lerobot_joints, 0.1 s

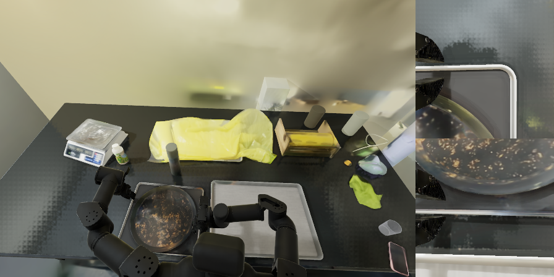R joints -75 -16 101 -110 -162 -6 -75, 263 95 46, -9 10 -99, 0 -99 -11, 23. L joints -74 65 -76 -60 63 75 -28, 428 557 44, 9 -11 -99, 0 -99 11, 22. Camera -42 39 1235, 65 4 -76, 9 -100 2
{"right_j1.pos": -75.5, "right_j2.pos": -15.9, "right_j3.pos": 100.5, "right_j4.pos": -110.4, "right_j5.pos": -162.3, "right_j6.pos": -6.4, "right_j7.pos": -75.4, "right_grip.pos": 22, "left_j1.pos": -74.4, "left_j2.pos": 65.0, "left_j3.pos": -76.3, "left_j4.pos": -59.5, "left_j5.pos": 62.6, "left_j6.pos": 75.3, "left_j7.pos": -28.0, "left_grip.pos": 21}

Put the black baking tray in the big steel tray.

{"right_j1.pos": -75.3, "right_j2.pos": -15.9, "right_j3.pos": 100.8, "right_j4.pos": -109.9, "right_j5.pos": -162.1, "right_j6.pos": -6.0, "right_j7.pos": -75.1, "right_grip.pos": 22, "left_j1.pos": -74.3, "left_j2.pos": 65.0, "left_j3.pos": -76.5, "left_j4.pos": -59.3, "left_j5.pos": 62.9, "left_j6.pos": 75.0, "left_j7.pos": -27.6, "left_grip.pos": 22}
